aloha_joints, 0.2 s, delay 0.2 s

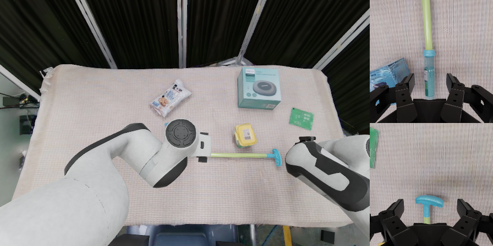R joints -4 3 -17 -150 13 160 10, 439 -412 110, 16 2 -99, -99 -4 -16, 85. L joints -7 6 -21 -144 12 154 7, 430 21 113, 10 0 -99, -99 0 -10, 52. Camera 254 2 867, 36 3 -93, 7 -100 0
[-0.119, 0.099, -0.371, -2.511, 0.201, 2.685, 0.127, 0.61, -0.061, 0.044, -0.293, -2.618, 0.236, 2.792, 0.175, 1.00]

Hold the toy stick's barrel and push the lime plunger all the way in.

[-0.151, 0.219, -0.326, -2.472, 0.318, 2.752, 0.027, 0.61, -0.068, 0.151, -0.263, -2.581, 0.346, 2.853, 0.083, 1.00]
